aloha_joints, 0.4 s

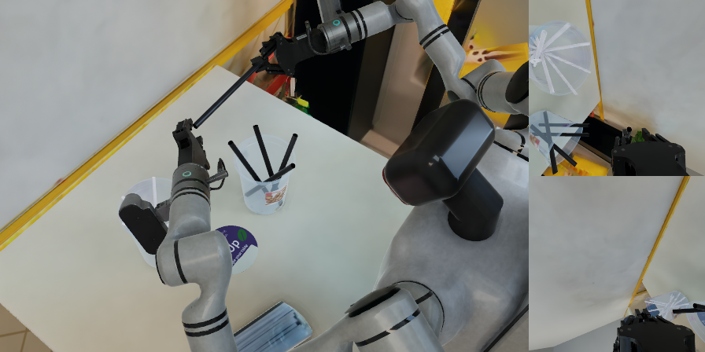R joints 29 97 -59 -73 -85 -78 222, 484 -158 313, 55 81 -21, -33 -1 -94, 10. L joints -29 -95 80 112 113 63 -280, 458 64 330, 63 -69 -35, 49 1 87, 33. Camera -21 495 1088, 35 -47 -81, -80 -60 0
[-0.510, -1.656, 1.402, 1.951, 1.973, 1.108, -4.894, 0.52, 0.515, 1.696, -1.032, -1.283, -1.490, -1.369, 3.868, 0.16]

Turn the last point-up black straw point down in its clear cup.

[-0.528, -1.679, 1.421, 1.958, 2.018, 1.108, -4.921, 0.53, 0.517, 1.693, -1.032, -1.281, -1.490, -1.370, 3.867, 0.12]
